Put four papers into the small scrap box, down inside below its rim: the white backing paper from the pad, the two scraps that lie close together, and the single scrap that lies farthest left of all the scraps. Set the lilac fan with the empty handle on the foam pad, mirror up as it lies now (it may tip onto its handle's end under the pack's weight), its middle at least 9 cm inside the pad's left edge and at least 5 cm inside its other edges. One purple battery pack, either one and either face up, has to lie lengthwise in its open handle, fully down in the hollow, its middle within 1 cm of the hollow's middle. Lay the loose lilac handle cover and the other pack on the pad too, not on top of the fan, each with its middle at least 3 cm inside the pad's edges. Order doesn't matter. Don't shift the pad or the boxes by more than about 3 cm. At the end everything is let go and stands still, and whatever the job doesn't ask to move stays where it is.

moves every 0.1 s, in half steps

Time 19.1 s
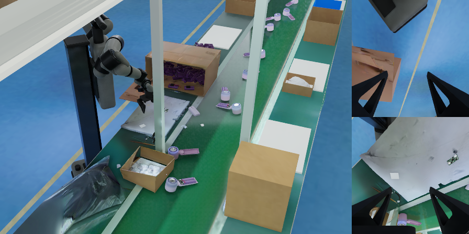C536 R463845738500600500583500555089e422735686 L368868883500600501402500520089e348736866

hold
hold
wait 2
R482512486500500500487
R464526473500500500487
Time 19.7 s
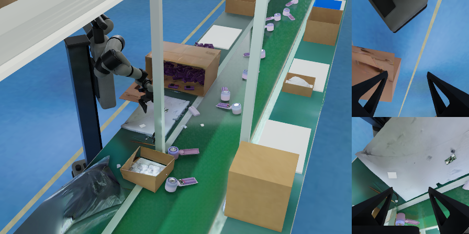C536 R464846738502600500583498556079e423735686 L369868883500600501402500520089e349736865

R454532465499502502478
R461528463498502504486
R473520473499502502493
R479512482e480504496
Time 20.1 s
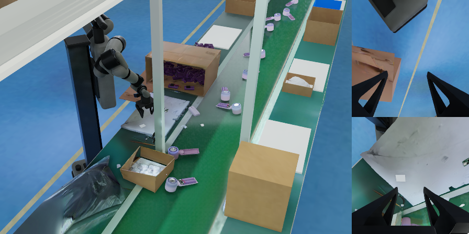C536 R458852733501600500583499556060e422735686 L369868883500600501402500520089e349736865

R483508484498502499487e478506495
R499502493500498496487
R499502497501498498492
R490506493
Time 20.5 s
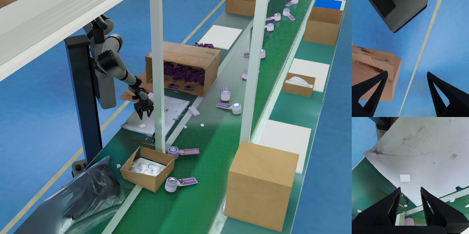C536 R455854730501600499584500555047e419735686 L369868883500600501402500520089e349736865

R486508492
R487506494
R488506493
R486506492
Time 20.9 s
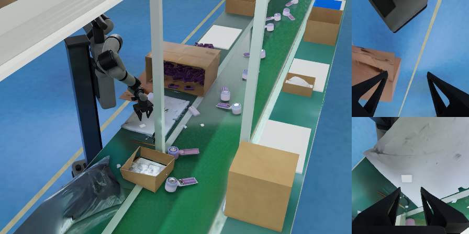C536 R454855729501600499584500555047e419736686 L369868883500600501402500520089e349736865

R486506492
R490502493
R493500495
R495500498
R495500498
R495500496e490500498
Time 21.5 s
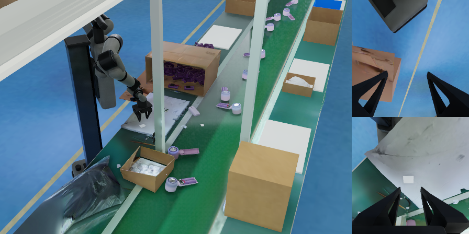C536 R453856729501600499584500555047e419736686 L369868883500600501402500520089e349736865

R497498497
R507494503
R505494504
R494498504
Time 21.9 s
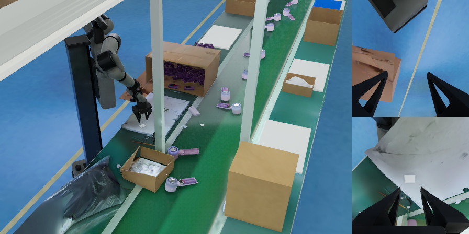C536 R452856727501600499584500555047e417736685 L369868883500600501402500520089e349736865

R497498503
hold
hold
R496498500
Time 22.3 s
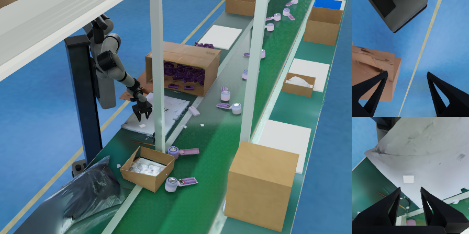C536 R452856728501600500584500555047e418736685 L369868883500600501402500520089e349736865

R496498498
hold
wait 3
R495520498
R488542497
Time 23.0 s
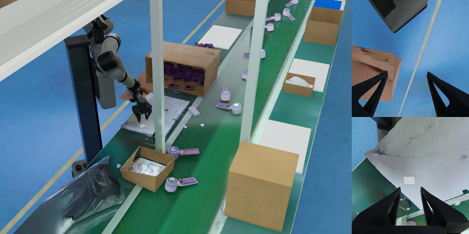C536 R452858728501600500584500555047e420737686 L369868883500600501402500520089e349736865

R487550501
R489544504
R496530505
R500518504
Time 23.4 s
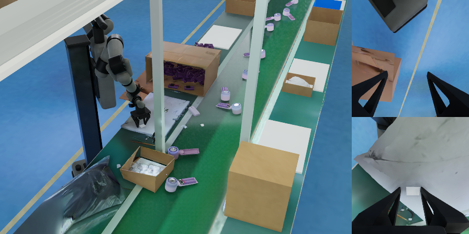C536 R449866728499600500583501555047e430742686 L369868883500600501402500520089e349736865

R503506503501500498495
R502502501503500499495
R502500501501500498495
R503498497501500498495
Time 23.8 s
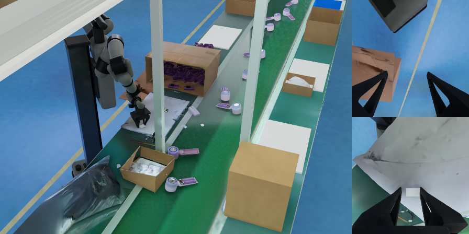C536 R449867728499600500584501555042e431743686 L369868883500600501402500520089e349736865

R503498499500500500495
R504498500500500500495
R503498499500500500495
R503498499501500498495
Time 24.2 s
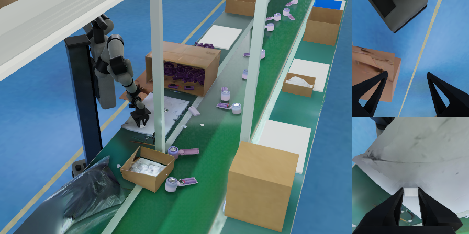C536 R449867728500600500584500555033e431743686 L369868883500600501402500520089e349736865

R501498498498500499495
R501498498500500500495
R499498502500500500495
R502496501500500500495
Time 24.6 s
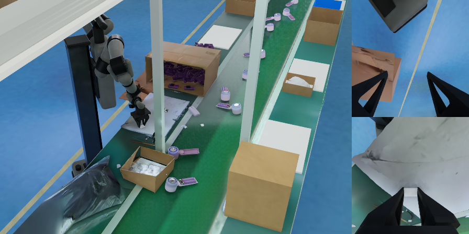C536 R450867728500600500584500555030e431743686 L369868883500600501402500520089e349736865

R500498500500500500495
R500498500500500500509
R500472500
R500446500
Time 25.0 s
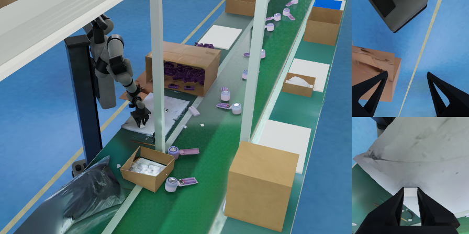C536 R450865728499600500583501555030e428742686 L369868883500600501402500520089e349736865

R506430501
R502430501
R500456500
R502480501
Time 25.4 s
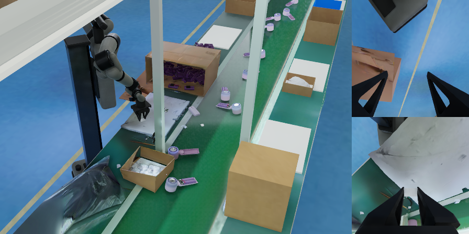C536 R451855728501600500584500554030e415735685 L369868883500600501402500520089e349736865

R498494504
R498494505
R498494504
R497496503
R498496504
